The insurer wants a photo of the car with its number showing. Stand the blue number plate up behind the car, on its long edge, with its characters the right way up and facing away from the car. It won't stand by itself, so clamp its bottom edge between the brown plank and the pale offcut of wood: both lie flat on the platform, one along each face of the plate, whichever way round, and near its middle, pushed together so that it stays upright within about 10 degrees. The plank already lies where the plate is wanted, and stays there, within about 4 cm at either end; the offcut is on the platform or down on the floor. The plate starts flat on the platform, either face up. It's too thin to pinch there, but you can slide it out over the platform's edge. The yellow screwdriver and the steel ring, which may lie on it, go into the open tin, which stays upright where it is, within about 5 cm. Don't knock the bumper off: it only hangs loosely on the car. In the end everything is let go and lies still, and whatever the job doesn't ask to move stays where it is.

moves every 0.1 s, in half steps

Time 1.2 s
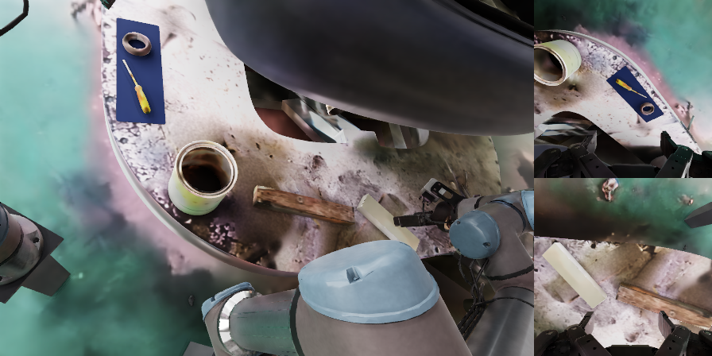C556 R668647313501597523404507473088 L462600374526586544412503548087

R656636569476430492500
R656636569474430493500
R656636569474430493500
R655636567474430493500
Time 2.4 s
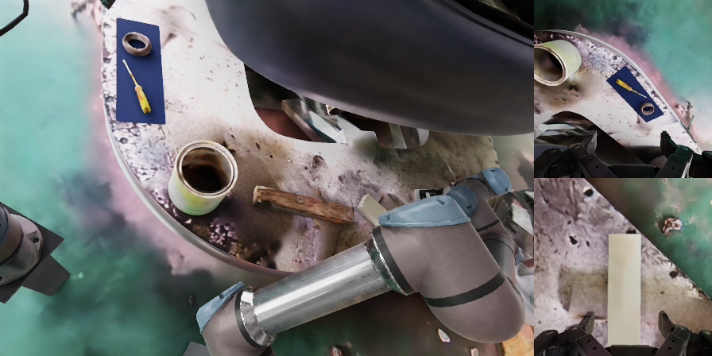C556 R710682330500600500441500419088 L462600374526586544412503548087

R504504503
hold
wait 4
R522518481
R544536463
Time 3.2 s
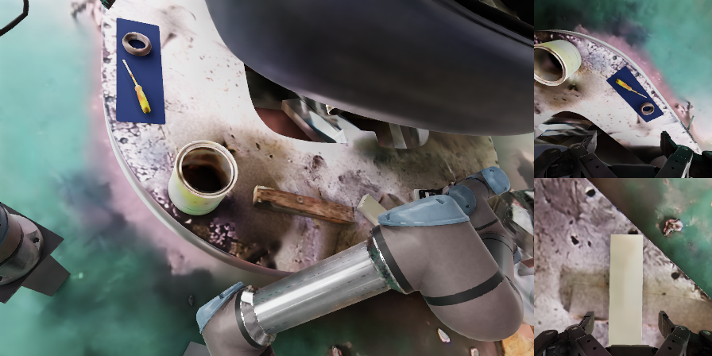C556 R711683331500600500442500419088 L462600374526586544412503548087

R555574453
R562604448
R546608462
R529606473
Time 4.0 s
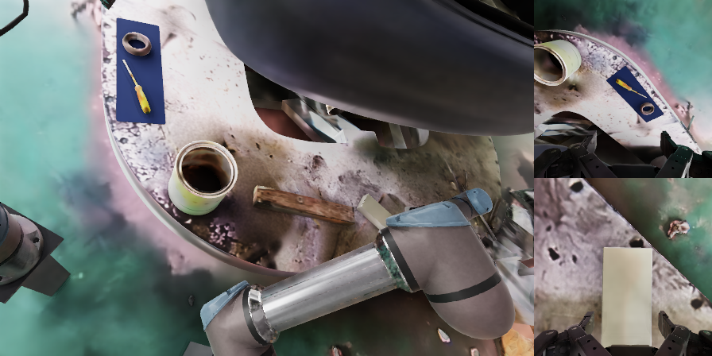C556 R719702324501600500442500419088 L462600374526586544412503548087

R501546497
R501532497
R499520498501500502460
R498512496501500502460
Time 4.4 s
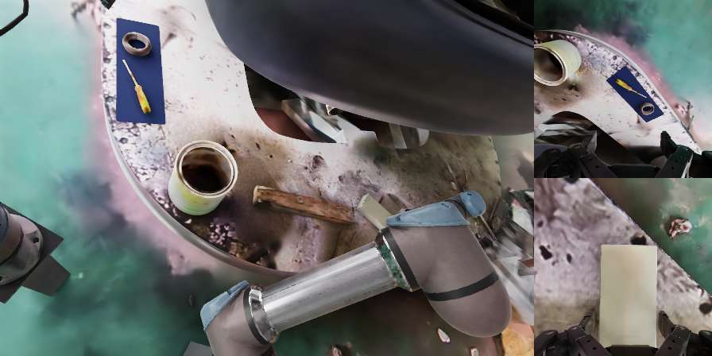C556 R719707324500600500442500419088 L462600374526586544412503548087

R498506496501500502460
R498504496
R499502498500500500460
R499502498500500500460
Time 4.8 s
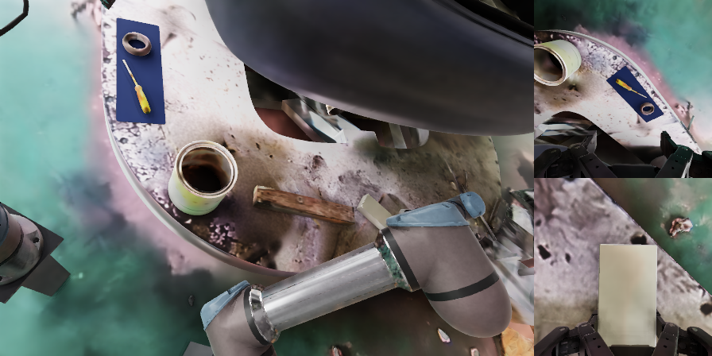C556 R719707324500600500442500419073 L462600374526586544412503548087

R499502498500500500460
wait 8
R498466496
R496432497
R461412492502488508490
R431394491503476512490
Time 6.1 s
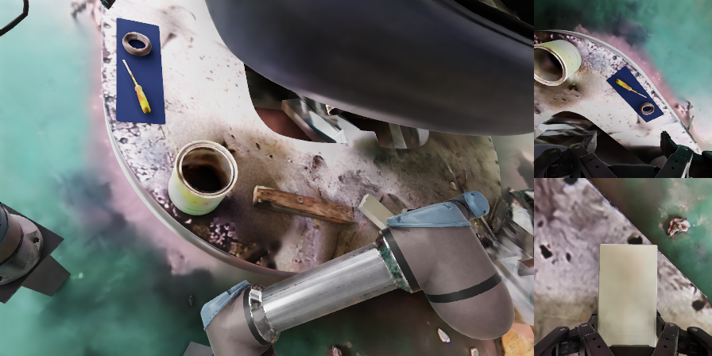C556 R717703323499600500443500418073 L462600374526586544412503548087

R380414487504470513490
R339438480506466513490
R310460479505468506490
R294476478504472500490
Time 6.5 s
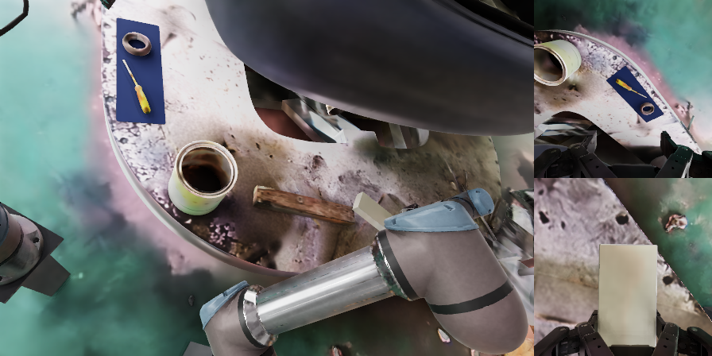C556 R700695321493600502454498411073 L462600374526586544412503548087

R287484478505476496490
R283490478504478494490
R280492477503478492490
R280494477503478492490
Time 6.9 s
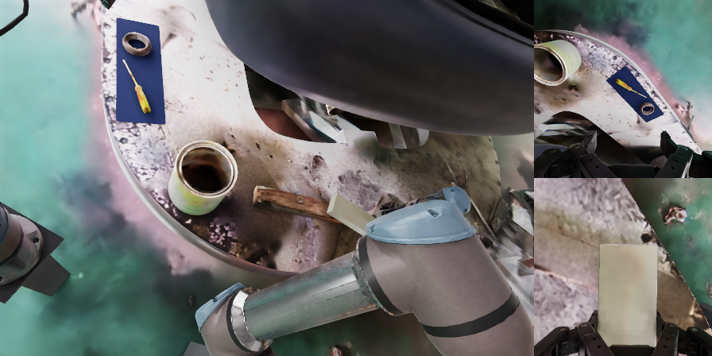C556 R674694319495600503463501407073 L462600374526586544412503548087

R281496475503478492490
R281498475503476492490
R282502472501470493490
R283506469498462492490
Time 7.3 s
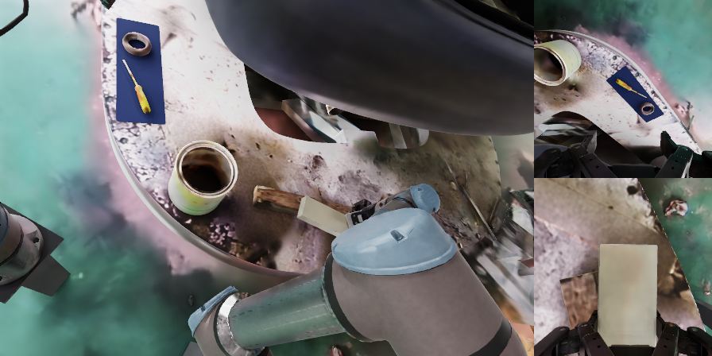C556 R648694316497600503473502404073 L462600374526586544412503548087

R303510469497456493490
R325514469495454494490
R375510476496464495490
R421506483496476497490
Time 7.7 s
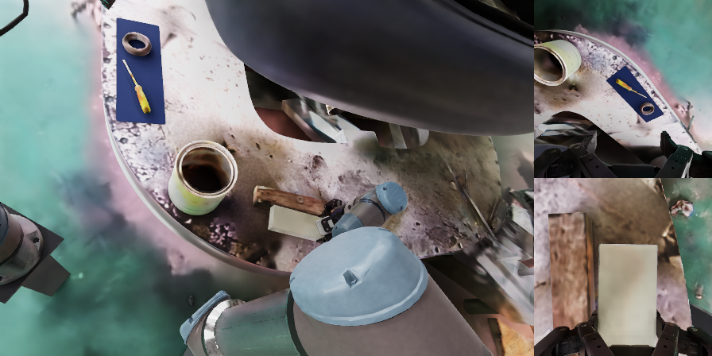C556 R627696312499600501490501401073 L462600374526586544412503548087

R456502492496486497490
R479498497499492498490
R491496500
R496496500
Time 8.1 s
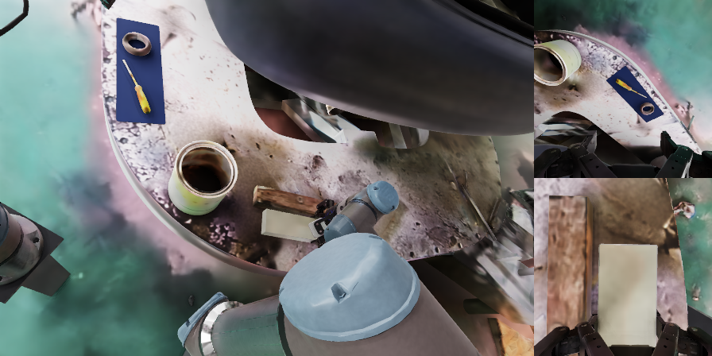C556 R623696311499600500494500400073 L462600374526586544412503548087

R498496501
hold
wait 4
R503520501
R504542503
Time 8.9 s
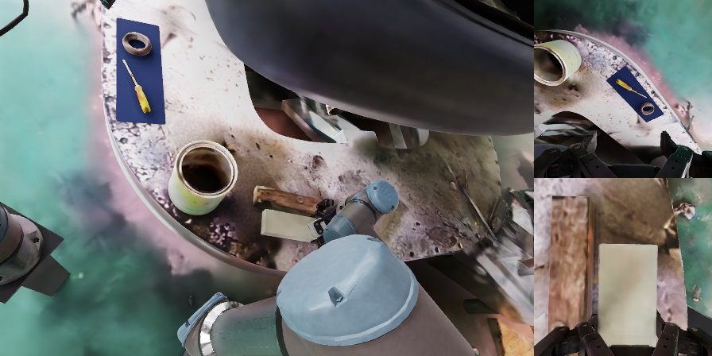C556 R623696311500600501495501400073 L462600374526586544412503548087

R502556504
R501564502
R500558500
R498550501
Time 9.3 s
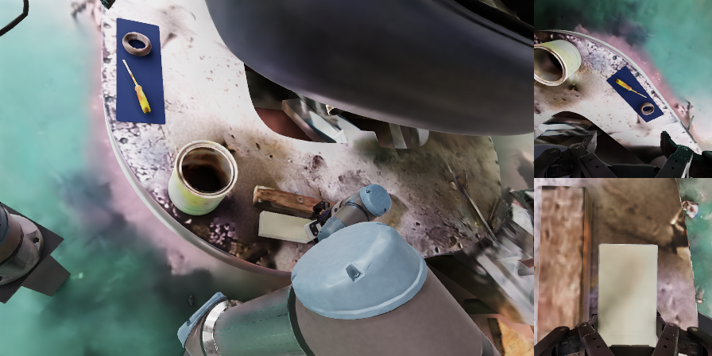C556 R623703312500600501495501400073 L462600374526586544412503548087

R497536499498502501514
R497524499498502501509
R497514499498500501509
R499508498500500500509
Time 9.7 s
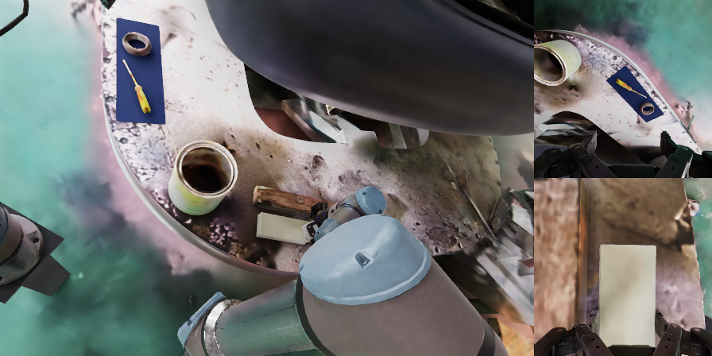C556 R623706312500600500494500400079 L462600374526586544412503548087

R499506498
R499504498
hold
hold
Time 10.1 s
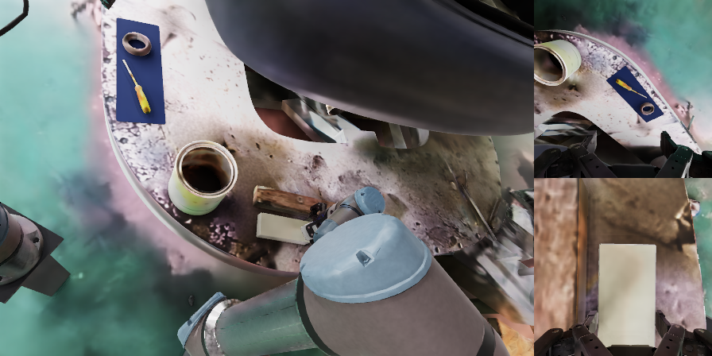C556 R623707312500600500494500400081 L462600374526586544412503548087

hold
hold
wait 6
R500472500 L500528527495484498460
R500448500 L500554555489468496460
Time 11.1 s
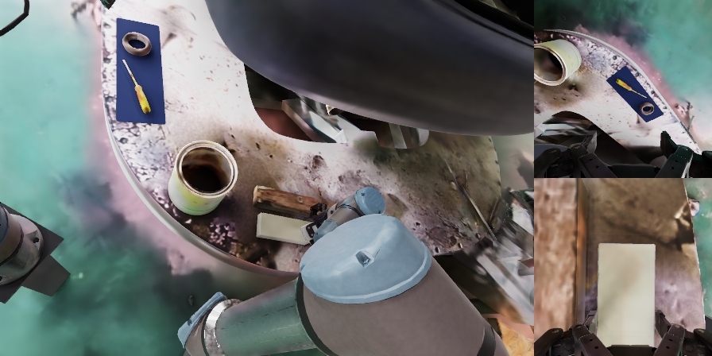C556 R623706312500600500494500400081 L462600375526586544411503546087

R501424502 L498592592481446493460
R501412502 L498622621474428493490
R500428500 L496642639471416492462
R500450500 L497654650469410491476
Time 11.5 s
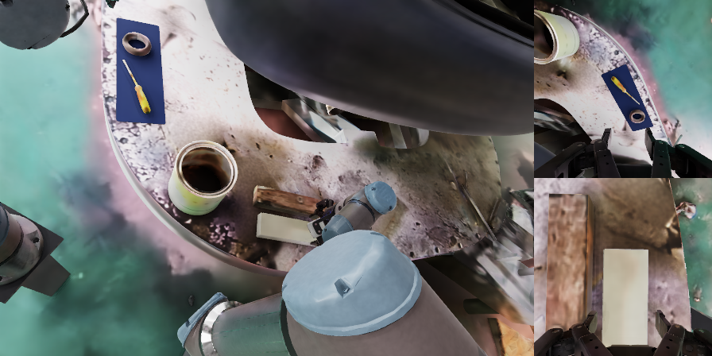C556 R623697312500600500494500400081 L462613388517589542403509520049

R500472500 L495660656468406489490
R500486500 L496664657468406489493
R500494500 L497662659468404489500
L497662659468404489500
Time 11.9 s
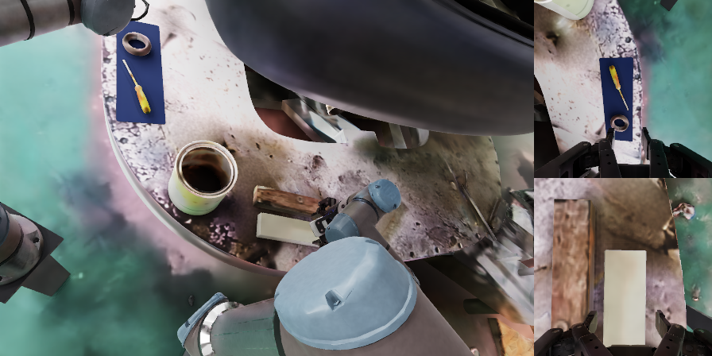C556 R623694312500600500494500400081 L462632406506594533403514480040

L497664659468404489500
L497664659468404489500
L497664659468404489500
L499664658466404490500
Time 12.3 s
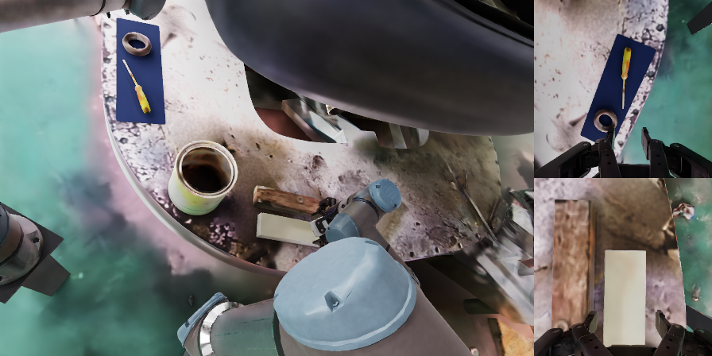C556 R623694312500600500494500400081 L462651426500598521420512442040

L499664658466404490500
L498664657466406490500
L498650643469414491500
L498636630473422491500
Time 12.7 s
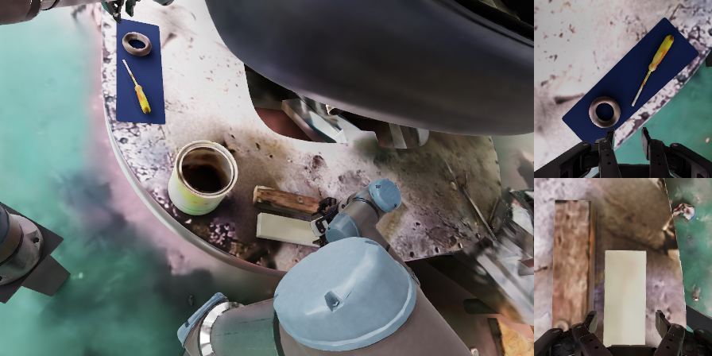C556 R623694312500600500494500400081 L462670444498600507448505415040

L498598592481444493500
L498566561488464497500
L499538534493480499500
L499520516496490500500
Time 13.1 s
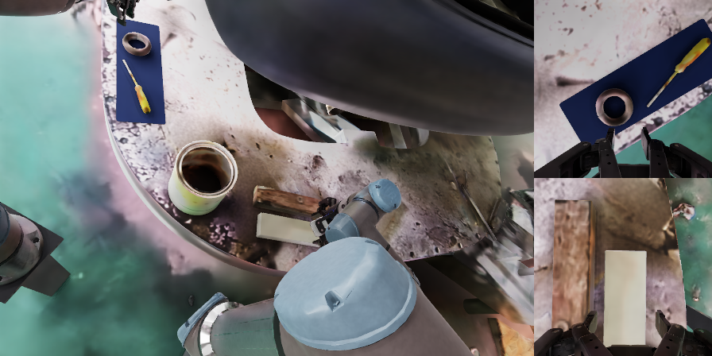C556 R623694312500600500494500400081 L462680453500600501465500406040

L499510507
L499504503
hold
hold
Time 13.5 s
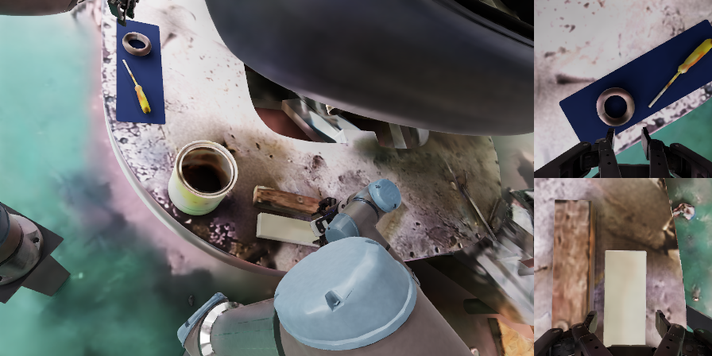C556 R623694312500600500494500400081 L462681454500600500467500406040

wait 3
L510528493
L520558486
L530588479
L536612474
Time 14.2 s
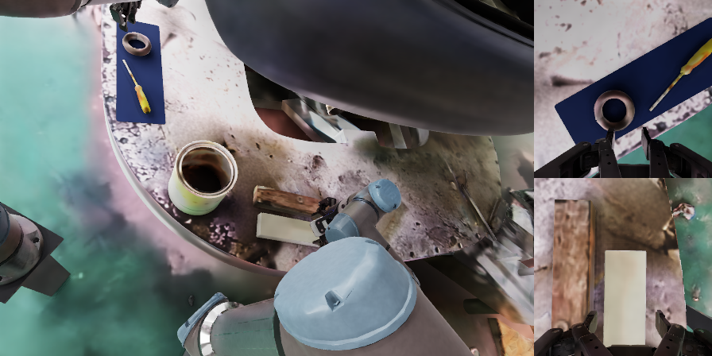C556 R623694312500600500494500400081 L464686453500600500466500406040

L531606476
L526596481
L518580487
L512566492
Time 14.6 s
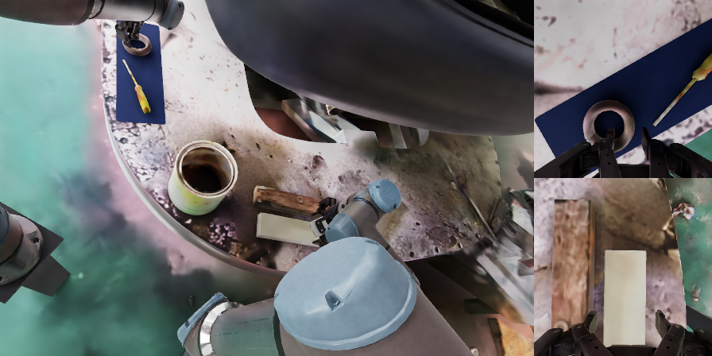C556 R623694312500600500494500400081 L467698450500600500466500406040

L506560495
L503554496
L501542497
L501528497
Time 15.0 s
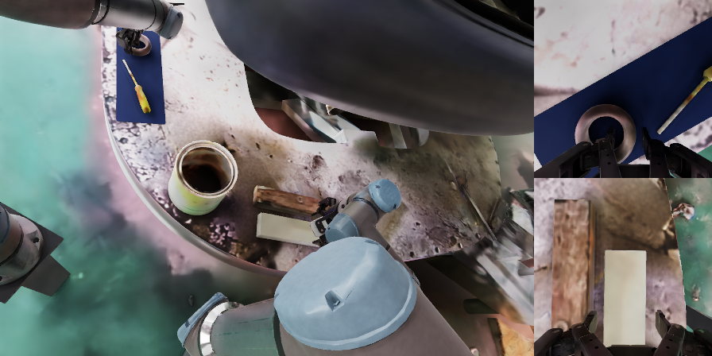C556 R623694312500600500494500400081 L467704450500600500466500406040

L502518499500500500460
L502510499500500500460
L502506499500500500460
L502504499
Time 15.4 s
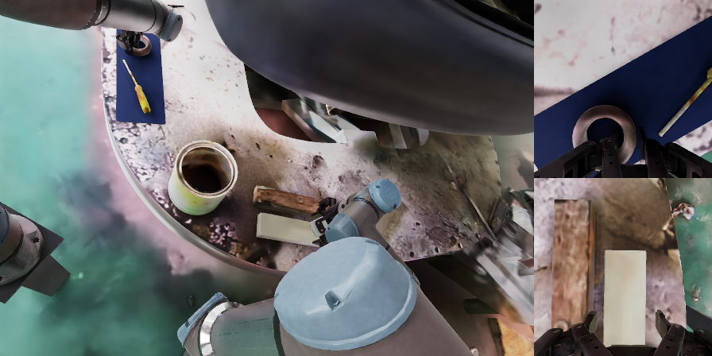C556 R623694312500600500494500400081 L467705450500600500466500406026

L502502499500500500469
L502502499500500500479
L499502498500500500479
L499502498500500500479
hold
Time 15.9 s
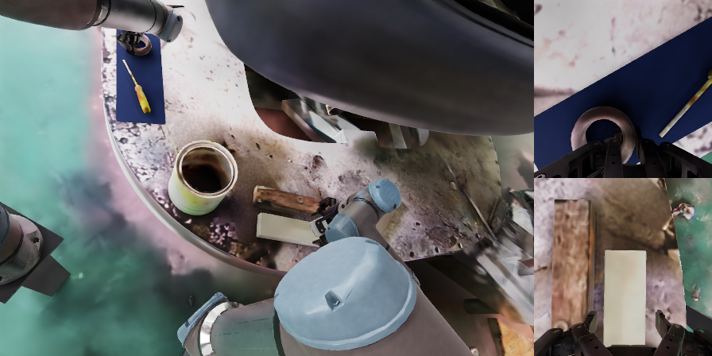C556 R623694312500600500494500400081 L467705450500600500466500406021

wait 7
L500468496
L500434496
L505402469507516505490
L513376449518532509490
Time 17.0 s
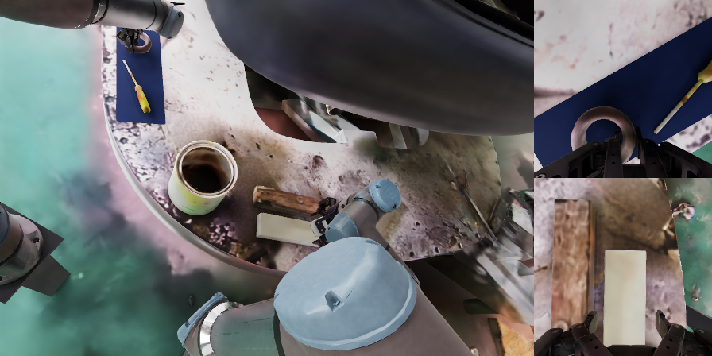C556 R623694312500600500494500400081 L468700448499600500465500406021

L522374407528558517490
L529380372538578524490
L540384348540594527490
L546390333540604532490
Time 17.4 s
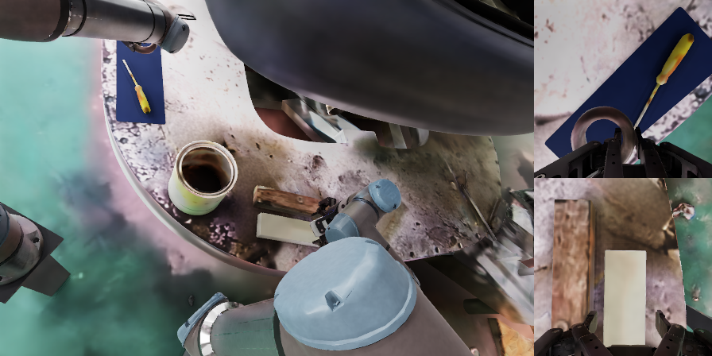C556 R623694312500600500494500400081 L471686435493599515439507421021

L553392325530612534490
L557396324523616538490
L562398321516618541490
L565400322510620544490
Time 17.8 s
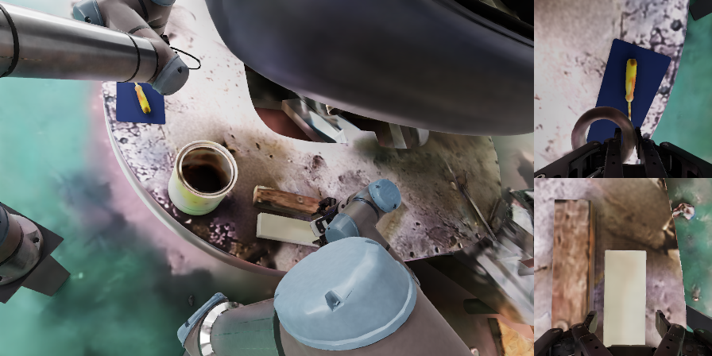C556 R623694312500600500494500400081 L479673413489595530409502459021

L569402322505622547490
L569402322504622549490
L572402323502622550490
L572402323502622550490
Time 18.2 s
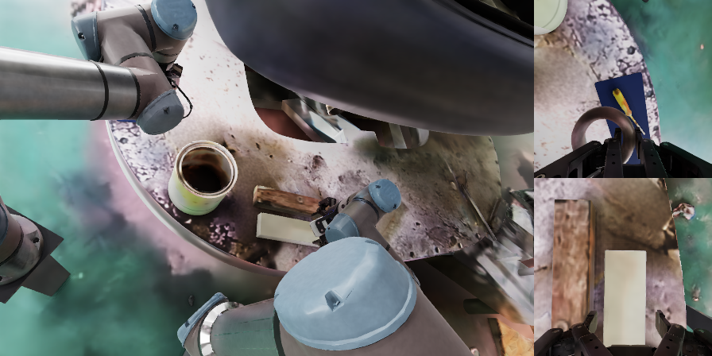C556 R623694312500600500494500400081 L488662392487592538402483509021

L582410325502622550490
L589420326500622551490
L609442334500618551490
L625462340500614551490
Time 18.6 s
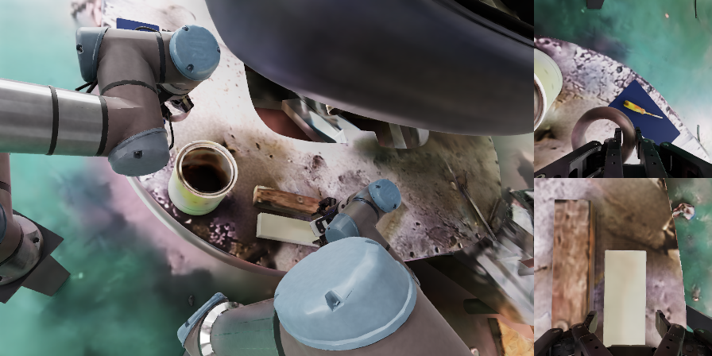C556 R623694312500600500494500400081 L499653371489589544424464554021

L645488354500606551490
L659508365501598548490
L656528382501586544490
L652542396502578541490
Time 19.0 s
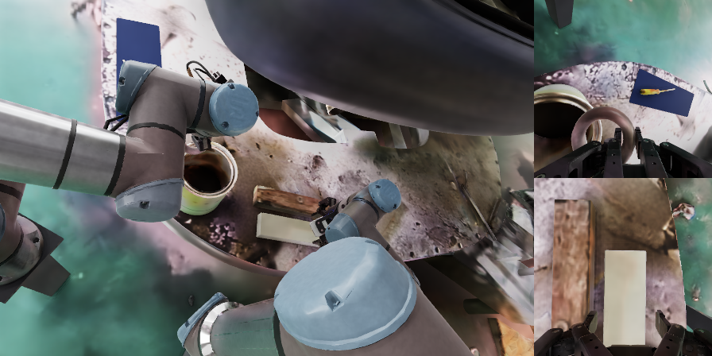C556 R623694312500600500494500400081 L517653354490587548461452579021

L616560422501558530490
L583576447502540521490
L551562468499524512490
L527546482501512506490
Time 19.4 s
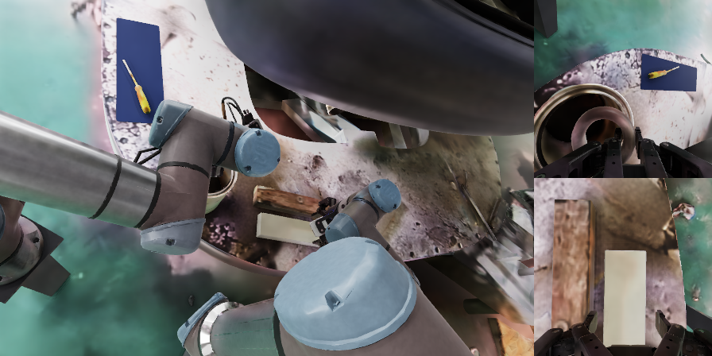C556 R623694312500600500494500400081 L528661347491586551482449584021

L512526492499506503490
L505512497
L502504499
hold
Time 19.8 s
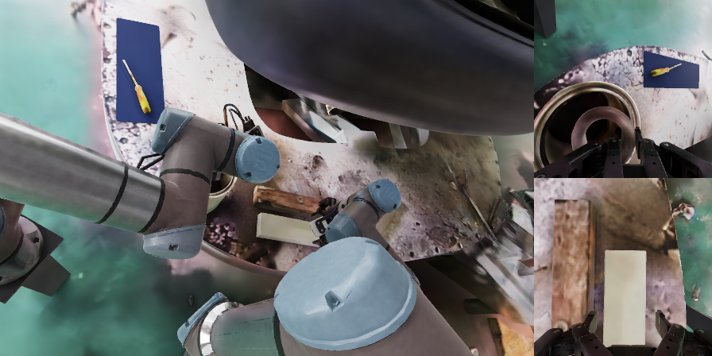C556 R623694312500600500494500400081 L530663346491586550484449584021

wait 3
L502520504
L503542505
L503564507
L502578508
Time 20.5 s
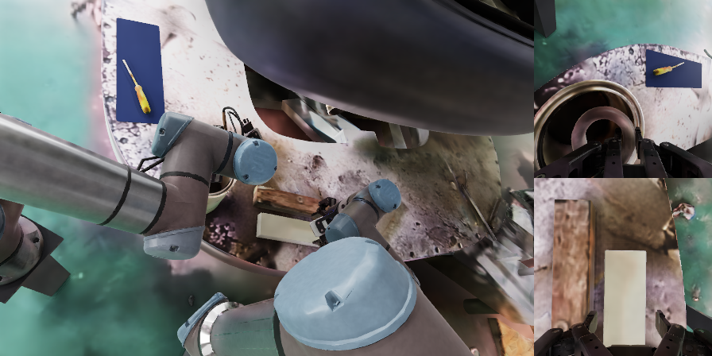C556 R623694312500600500494500400081 L530667346491586550484449585021

L500586509
L500590509
L499586507
L498582505
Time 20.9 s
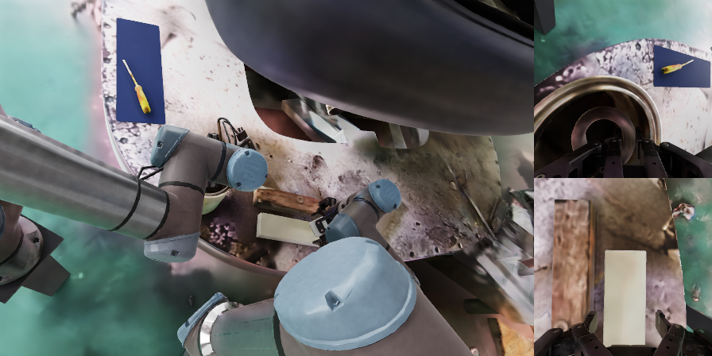C556 R623694312500600500494500400081 L530678347491586550484449585021

L498574501
L499570498
L500566496
L501564493
